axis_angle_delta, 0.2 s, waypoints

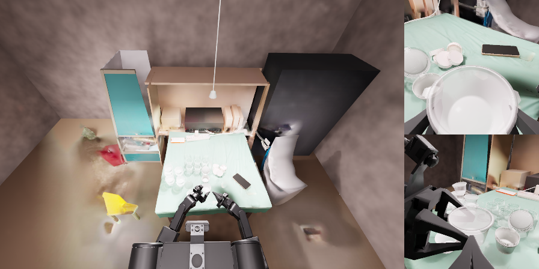R 414 -113 184, 67 75 1, 75 -67 1, 0. L 453 -57 155, 67 -68 -31, -70 -71 3, 62. Camera -76 -3 1305, 69 -2 -72, -1 -100 2

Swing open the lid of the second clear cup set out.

right position: 0.1 0.5 -0.1; rotation: 0.49 0.87 -0.01 0.6
left position: 0.0 0.0 0.0; gripper: 6.0
